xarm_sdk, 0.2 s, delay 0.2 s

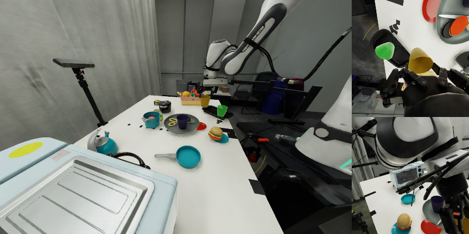R 410 -411 167, 1 -32 -95, 100 8 -1, 79. Camera 579 334 399, 6 -87 -49, -100 -7 0
arm.set_servo_cartesian([409.8, -411.4, 166.8, -179.3, 18.8, 94.6])
arm.set_gripper_position(754)

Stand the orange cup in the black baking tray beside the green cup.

arm.set_servo_cartesian([342.1, -487.8, 130.9, -180.2, 17.6, 83.9])
arm.set_gripper_position(374)
